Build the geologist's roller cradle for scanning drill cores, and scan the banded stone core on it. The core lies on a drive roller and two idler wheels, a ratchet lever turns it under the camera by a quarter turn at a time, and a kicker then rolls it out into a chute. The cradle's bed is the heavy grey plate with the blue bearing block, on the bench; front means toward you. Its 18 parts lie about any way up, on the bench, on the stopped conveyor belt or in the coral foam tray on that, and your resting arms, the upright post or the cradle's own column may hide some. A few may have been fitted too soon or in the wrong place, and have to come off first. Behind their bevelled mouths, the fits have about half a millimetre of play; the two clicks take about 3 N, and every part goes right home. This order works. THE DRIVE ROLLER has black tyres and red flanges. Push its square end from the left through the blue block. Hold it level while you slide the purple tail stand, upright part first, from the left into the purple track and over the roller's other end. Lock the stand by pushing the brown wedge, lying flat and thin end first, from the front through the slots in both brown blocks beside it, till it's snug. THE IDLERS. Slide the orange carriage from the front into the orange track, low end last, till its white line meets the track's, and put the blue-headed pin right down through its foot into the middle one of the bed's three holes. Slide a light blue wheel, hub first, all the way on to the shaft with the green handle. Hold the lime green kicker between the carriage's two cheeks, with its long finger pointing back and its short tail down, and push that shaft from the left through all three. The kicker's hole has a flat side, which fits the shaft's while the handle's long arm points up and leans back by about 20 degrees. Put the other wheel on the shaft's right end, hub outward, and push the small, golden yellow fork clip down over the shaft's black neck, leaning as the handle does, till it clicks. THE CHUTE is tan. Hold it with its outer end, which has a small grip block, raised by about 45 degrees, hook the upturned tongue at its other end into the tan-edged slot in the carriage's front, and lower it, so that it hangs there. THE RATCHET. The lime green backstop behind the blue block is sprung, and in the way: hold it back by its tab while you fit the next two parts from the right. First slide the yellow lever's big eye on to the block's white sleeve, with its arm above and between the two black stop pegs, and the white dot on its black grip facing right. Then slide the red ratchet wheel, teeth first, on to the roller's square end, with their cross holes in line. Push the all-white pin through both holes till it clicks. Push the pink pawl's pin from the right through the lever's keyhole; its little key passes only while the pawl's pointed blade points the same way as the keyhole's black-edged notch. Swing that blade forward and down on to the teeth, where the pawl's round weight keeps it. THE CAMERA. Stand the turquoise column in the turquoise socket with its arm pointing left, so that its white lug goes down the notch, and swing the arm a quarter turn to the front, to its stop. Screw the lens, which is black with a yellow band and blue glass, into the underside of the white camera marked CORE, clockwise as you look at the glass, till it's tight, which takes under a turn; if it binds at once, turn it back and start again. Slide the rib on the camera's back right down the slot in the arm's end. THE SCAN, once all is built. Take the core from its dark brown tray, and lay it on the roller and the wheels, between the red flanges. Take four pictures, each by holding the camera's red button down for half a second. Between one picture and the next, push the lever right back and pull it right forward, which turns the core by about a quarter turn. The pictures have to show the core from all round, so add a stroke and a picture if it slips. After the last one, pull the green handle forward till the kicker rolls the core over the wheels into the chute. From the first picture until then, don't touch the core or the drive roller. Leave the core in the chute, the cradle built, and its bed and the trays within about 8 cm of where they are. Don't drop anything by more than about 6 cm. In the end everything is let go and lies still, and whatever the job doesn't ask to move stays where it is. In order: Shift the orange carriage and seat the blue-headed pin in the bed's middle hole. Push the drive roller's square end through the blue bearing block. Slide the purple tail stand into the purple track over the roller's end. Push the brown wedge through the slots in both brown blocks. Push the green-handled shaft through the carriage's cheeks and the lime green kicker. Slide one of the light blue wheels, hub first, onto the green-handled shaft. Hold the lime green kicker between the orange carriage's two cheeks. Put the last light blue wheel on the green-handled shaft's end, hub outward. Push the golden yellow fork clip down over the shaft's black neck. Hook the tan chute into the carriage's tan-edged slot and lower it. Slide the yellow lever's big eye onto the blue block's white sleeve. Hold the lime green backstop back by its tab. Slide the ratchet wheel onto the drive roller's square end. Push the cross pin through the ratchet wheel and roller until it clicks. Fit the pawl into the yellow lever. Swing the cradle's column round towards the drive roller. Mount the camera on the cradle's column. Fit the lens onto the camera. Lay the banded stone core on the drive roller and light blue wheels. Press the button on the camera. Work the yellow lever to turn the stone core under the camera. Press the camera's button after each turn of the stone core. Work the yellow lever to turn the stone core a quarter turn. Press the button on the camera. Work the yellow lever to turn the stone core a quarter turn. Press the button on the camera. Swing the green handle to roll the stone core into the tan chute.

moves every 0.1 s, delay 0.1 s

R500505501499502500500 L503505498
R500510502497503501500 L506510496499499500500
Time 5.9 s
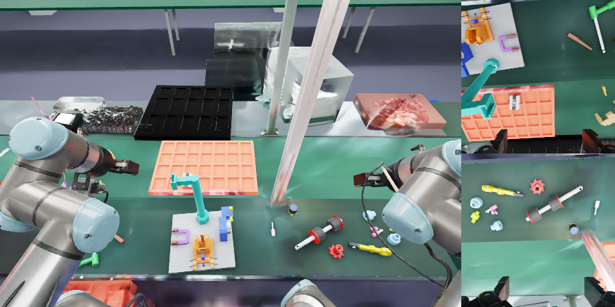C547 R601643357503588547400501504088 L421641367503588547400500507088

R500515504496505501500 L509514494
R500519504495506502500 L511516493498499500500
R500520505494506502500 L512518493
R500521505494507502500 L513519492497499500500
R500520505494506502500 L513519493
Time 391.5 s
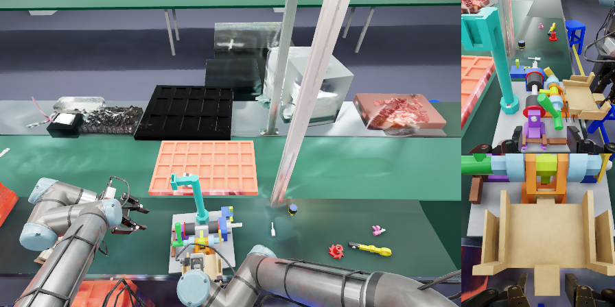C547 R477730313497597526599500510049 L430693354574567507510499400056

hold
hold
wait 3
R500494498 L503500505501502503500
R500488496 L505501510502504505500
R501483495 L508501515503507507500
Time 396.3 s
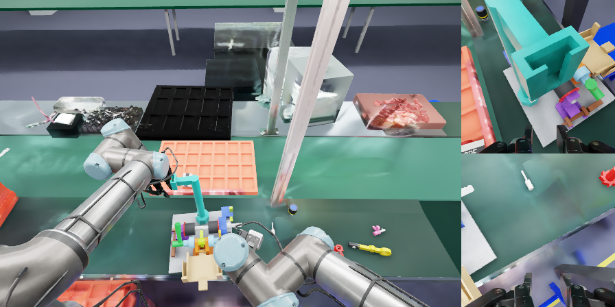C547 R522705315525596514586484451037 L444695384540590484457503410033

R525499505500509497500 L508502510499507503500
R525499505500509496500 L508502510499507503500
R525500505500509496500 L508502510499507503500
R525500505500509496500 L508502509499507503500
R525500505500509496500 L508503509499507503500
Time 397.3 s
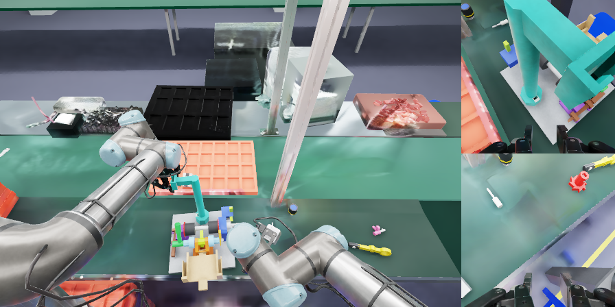C547 R535705318534594509575479437037 L448696390533592478446499416033

R524503506501509497500 L509503507499507502500
R524503506501509496500 L509503507499507502500
R524503506501509496500 L509503507499507502500
R520502505500507497500 L507502506499506502500
R520503505500507497500 L508502506499506502500
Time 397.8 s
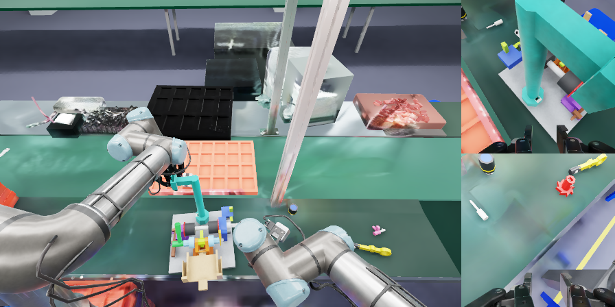C547 R543706321538592507568477430037 L451697392529592474440497420033

R521503505500507497500 L508502505499506502500
R522504506501508496500 L509503505499506502500
R523504506501508496500 L509503505498507502500
R524504507501508496500 L509503505498507502500
R524505507501508496500 L510503505498507501500
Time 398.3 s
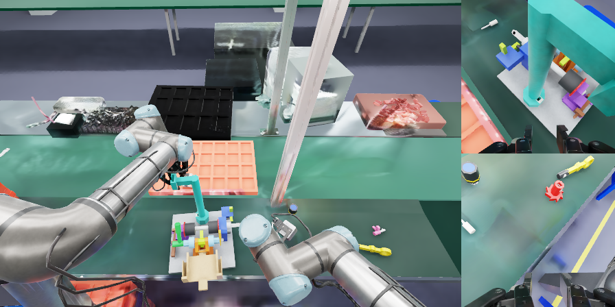C547 R549707323542591504561476425037 L453698394525592471435494424033

R524505507501508496500 L510503505498507501500
R521504506501507497500 L509503505498506501500
R521504506501507496500 L509503504498506501500
R521505506501507496500 L509503504498506501500
R522505506501507496500 L510503504498506501500
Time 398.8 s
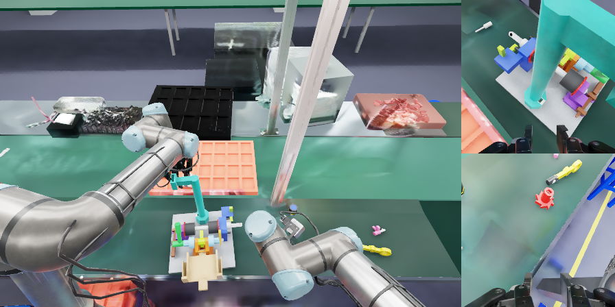C547 R555708325545589503555475421037 L456698395523592468430493429033

R523506507501508496500 L510503503498507501500
R523506507501508496500 L511503503498507501500
R524506507501508496500 L511503503498507501500
R524506507501508496500 L511503503498507501500
R522506507501507496500 L510503503498506501500
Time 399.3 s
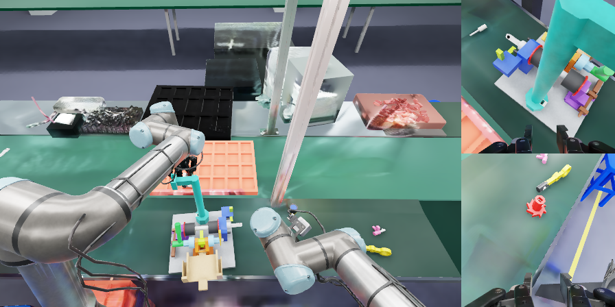C547 R562710327549587500548474416037 L459699396520592465426491434033

R522506507501507496500 L510503502498506500500
R522507507502507496500 L511503502498506500500
R522507507502507496500 L511503501498506500500
R523507507502507496500 L512504501497506500500
R523507507502507496500 L512504500497506500500
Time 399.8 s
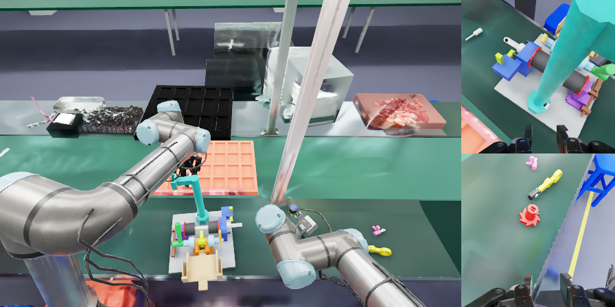C547 R568712329552585498540474412037 L462700397517591462422489439033

R523507507501507495500 L512504500497507500500
R523507507501508495500 L512504500497507500500
R523507507501508495500 L512504500497507499500
R523508507502507495500 L512504500497506499500
R523508508502507496500 L512504499497506499500
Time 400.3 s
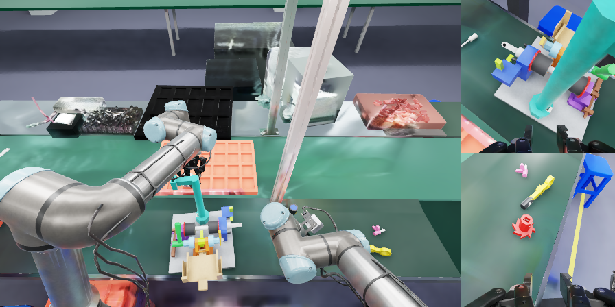C547 R575714332556583495532473409037 L465701397515590459418488445033

R523508508502507496500 L513504499497506499500
R523508508502507496500 L513504498497506499500
R523508507502507495500 L514504498497506499500
R523508507502507495500 L514504497497506499500
R523508507502507495500 L514504497497506498500
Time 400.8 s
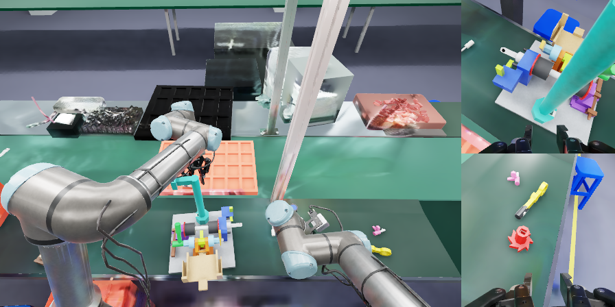C547 R582716334559581493524474406037 L469702397513588455414488450033

R523508507502507495500 L513504497497506498500
R523508508502507495500 L514504497497506498500
R523508508502507495500 L514504497497506498500
R523508508502507495500 L514504496497506498500
R523508508502506495500 L514504496497506498500
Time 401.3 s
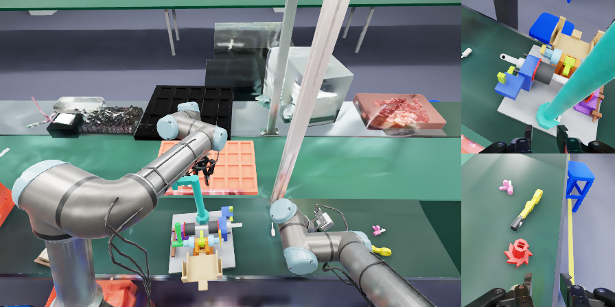C547 R588718337562578491516476404037 L473703396512587452411488456033

R523508507502506495500 L514504496497506498500
R523508507502506495500 L514504496497506498500
R523508507502506495500 L514504496496506498500
R523508507502507495500 L514504496496506498500
R523508507503507495500 L514505496496505498500
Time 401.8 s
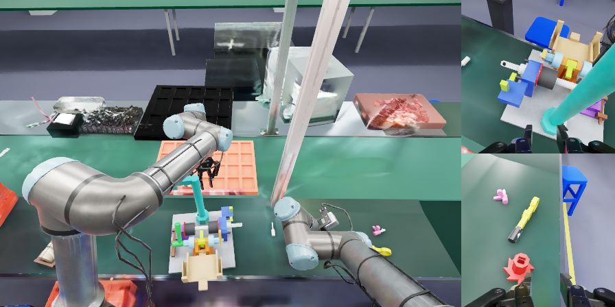C547 R595721339565575489509478403037 L477704395511585449408489462033

R523508508503507495500 L515505495497505498500
R523508508503506495500 L515505495497505498500
R523508508503506495500 L515505495497505498500
R523508507502506495500 L515504495497506498500
R523508507502506495500 L515504495496506497500
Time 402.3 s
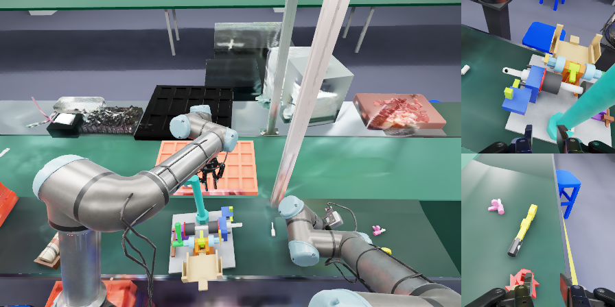C547 R602723342569572486501481402037 L482705394510583445406490468033

R523508507502506495500 L514504495496506497500
R523508508503506495500 L514504495496506497500
R523508508503506495500 L514505495496505497500
R523508509503506495500 L515505495497505498500
R523508509503506495500 L515505495497505498500
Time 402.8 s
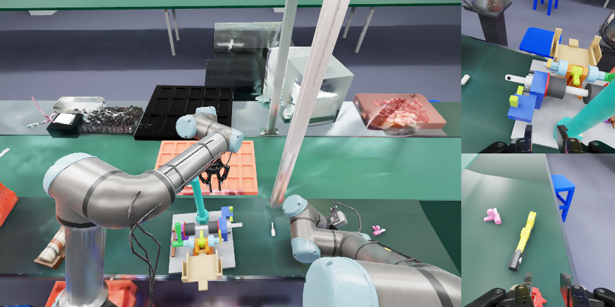C547 R609726344571568484494484402037 L487706393509581442404492473033

R523507509503506494500 L515504495497505498500
R523507508503506494500 L515504495496505497500
R523507508503506494500 L514504495496505497500
R523508508503506494500 L514505495496505497500
R522508508503505495500 L514505495496505497500
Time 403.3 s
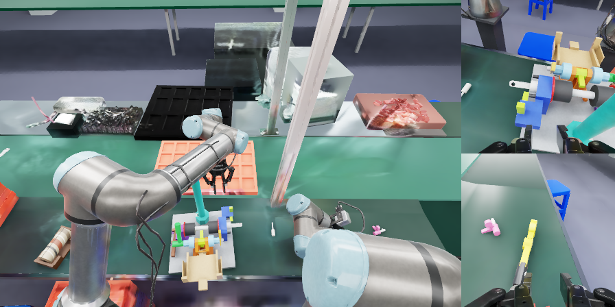C547 R616728347574565482487487402037 L491707391508578438402494479033

R517506507503504496500 L511504496497504498500
R516505506503504496500 L511503496498504498500
R516505506503504496500 L510503497498504498500
R516505506502504496500 L510503497498504498500
R515505506502503496500 L510503497498503498500
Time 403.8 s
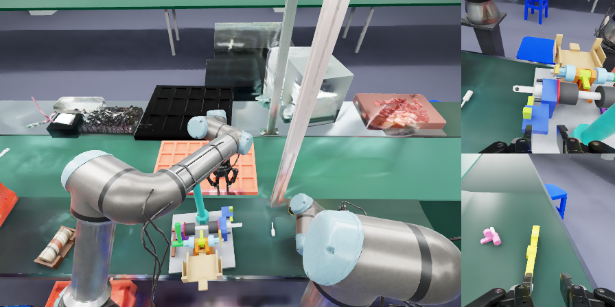C547 R620729348576562481483491402037 L494708391508577437402496483033

R514505506502503497500 L509503497497503498500
R513504505502503497500 L508503497498503498500
R512504505502503497500 L508503497498503498500
R511504504502503497500 L507503497498502499500
R510503504502502497500 L507502498498502499500
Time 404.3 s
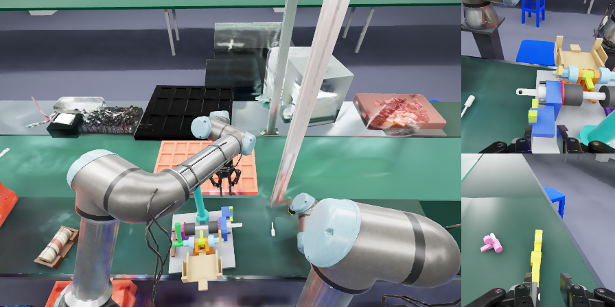C547 R624731350577560480479494402037 L497709390507575435401497486033

R510503504501502498500 L506502498
R509503504501502498500 L505502498498502499500
R508503503 L505502498
R507502503 L504502498
R506502503501501498500 L504502498
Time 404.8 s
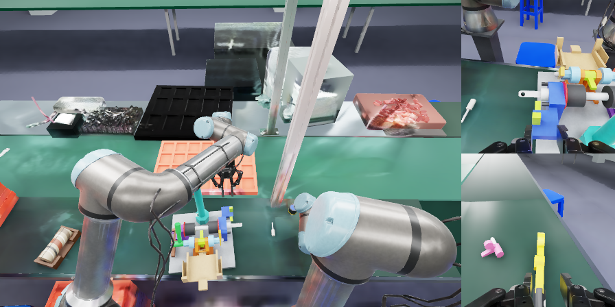C547 R627732351578559479477495403037 L498709389507574434401498487033

R506502503 L503502499499501499500
R505502502 L503502499
R505502502501501499500 L503501499
R505502502 L503501499
R504501502 L503501499499501499500
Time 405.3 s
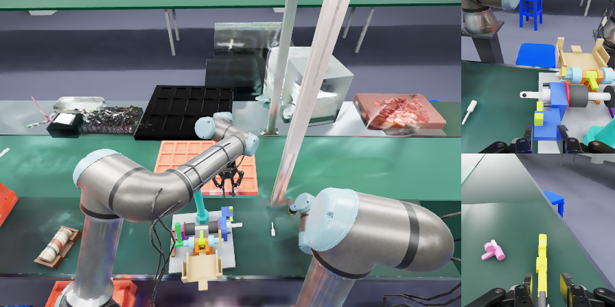C547 R628732351578558479476497403037 L499709389507574433401499488033

R504501502501501499500 L503501499
R504501502 L503501499
R504501502 L502501499
R505502502501501499500 L502501499499501500500
R505502502 L502501499
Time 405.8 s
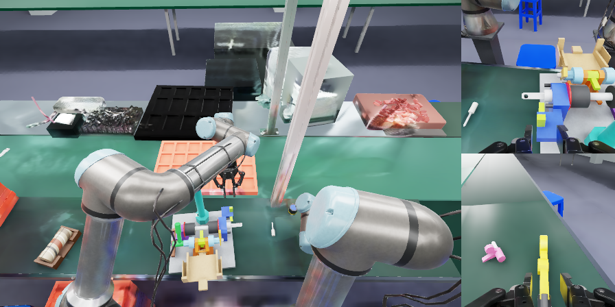C547 R629732352579558479476497403037 L500710389507573433401500489033

R505502502500501499500 L502501499
R503501502
R502501502
R501500502
R501500501
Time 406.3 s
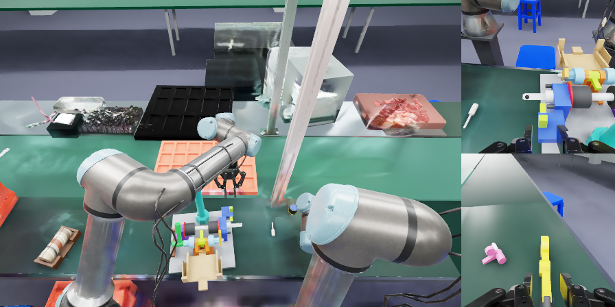C547 R630733352579557478475498403037 L500710388507573432401499490033

hold
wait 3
R504504498501500499500
R508506497
R509507496
R511509495
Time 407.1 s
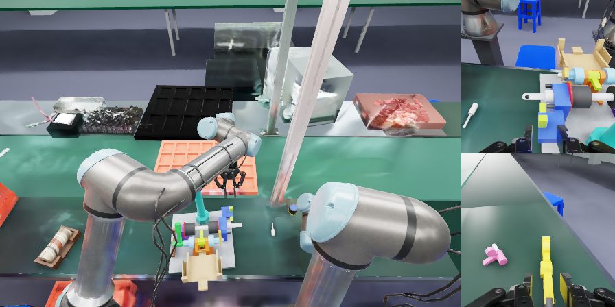C547 R631733352579557479475499403037 L500710389507573432401499490033

R511509495
R511509495
R509507496
R509507496501500500500
R508507496
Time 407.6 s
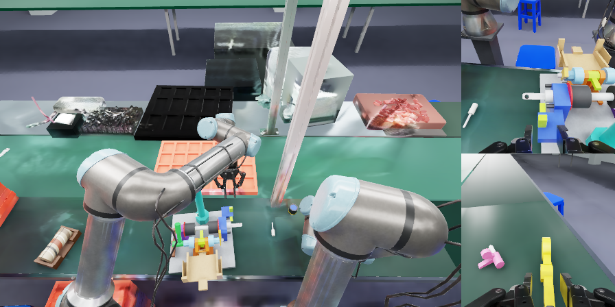C547 R635736351580557479475499403037 L500710389507573432401499490033

R508507496
R507506496
R507506497
R506505497
R506505497
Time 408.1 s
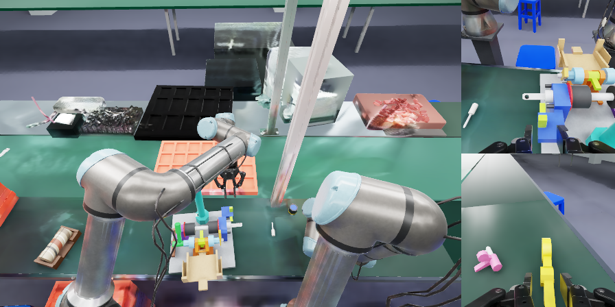C547 R637738350580557479475500403037 L500710389507573432401499490033

R505505497
R505504498
R504503498
R503503498
R503503498
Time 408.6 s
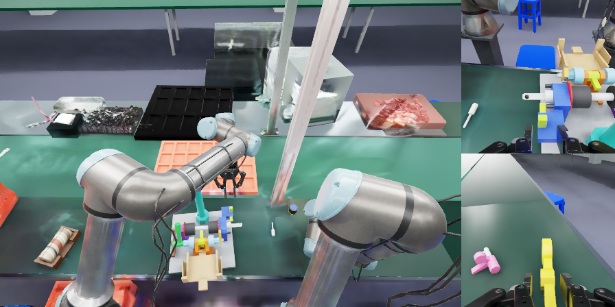C547 R639739350580557479475500403037 L500710389507573432401499490033

R503503498
R503503498
R503503498
R502503499
R502503499
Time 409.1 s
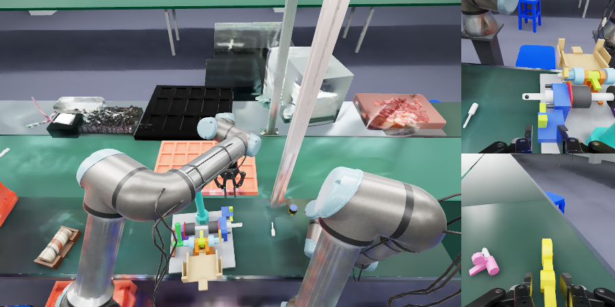C547 R640739350580557479475500403037 L500710389507573432401499490033

R502503499
R502503499
R502502499
R502502498
R502502498
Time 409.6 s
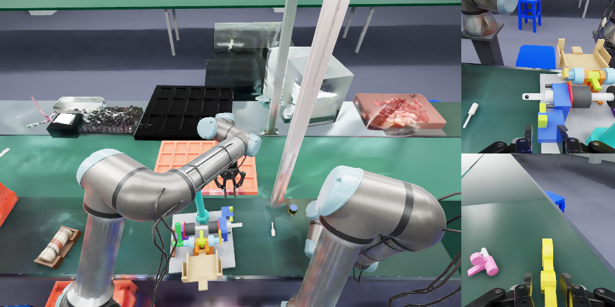C547 R641740350580557479475500403037 L500710388507573432401499490033

R502502498
R501502499
hold
R500501499500500500463
R500501499500500500463
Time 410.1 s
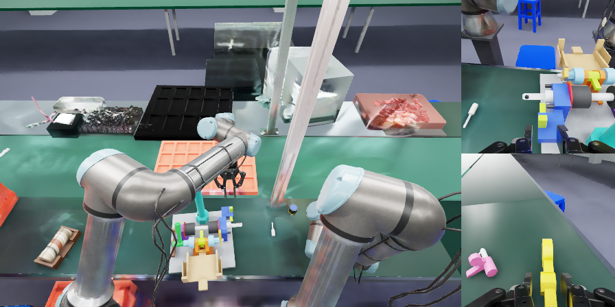C547 R641741349580557479475500403037 L500710388507573432401499490033

R500500499500500500463
hold
R500500500500500500478
R500500500500500500482
R500500500500500500482
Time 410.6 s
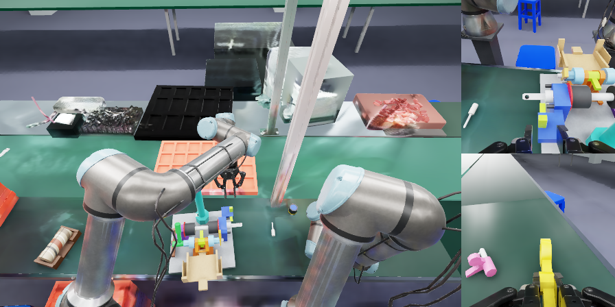C547 R641741349580557479475500403018 L500710389507573432401499490033

R500500500500500500482
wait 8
L500504497
L500507494
L500510491
L500508492
L500508491
L500508492
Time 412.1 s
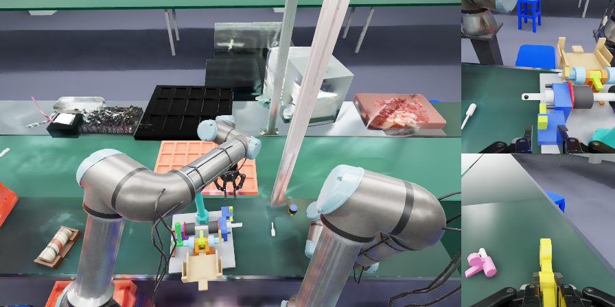C547 R641741349580557479475500403019 L500712386506573432401499490033

L500509491
L500508491
L500506493
L500506494
L500505494
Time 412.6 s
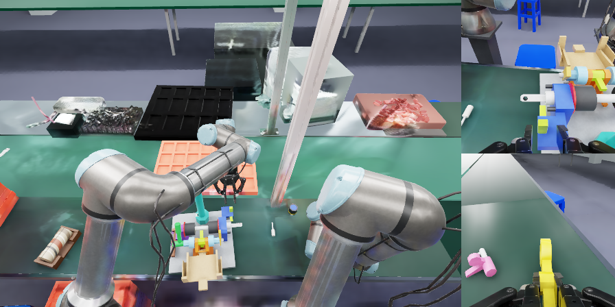C547 R641741349580557479475500403019 L500715384506573432401499490033

L501505494
L501505494
L501505495
L500505495
L500504496
